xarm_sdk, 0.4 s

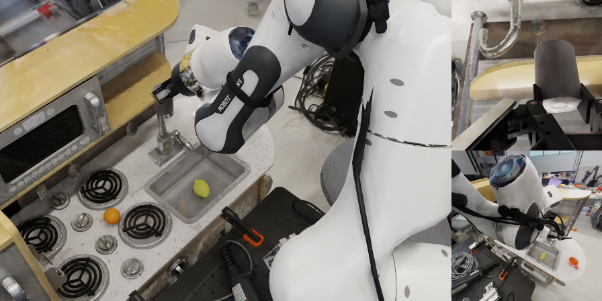R 622 -176 316, 67 4 -74, -4 100 2, 37. Camera -49 306 1073, 46 -46 -76, -71 -71 0
arm.set_servo_cartesian([622.1, -175.6, 315.8, 178.5, 42.1, -178.9])
arm.set_gripper_position(358)

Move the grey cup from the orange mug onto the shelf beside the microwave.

arm.set_servo_cartesian([701.3, -176.8, 303.6, 179.6, 42.5, -178.4])
arm.set_gripper_position(0)
